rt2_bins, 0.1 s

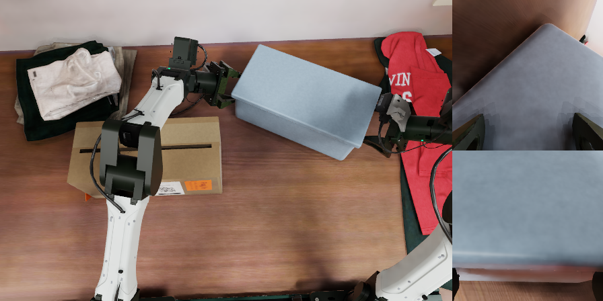R 410 -333 95, 44 66 -62, 87 -47 11, 85. L 555 -19 64, 17 -86 -49, 60 -30 74, 65. Camera 71 20 798, 38 1 -93, -4 -100 -2

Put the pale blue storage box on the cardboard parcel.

0 127 131 137 130 129 128 0 125 128 132 129 133 129 61
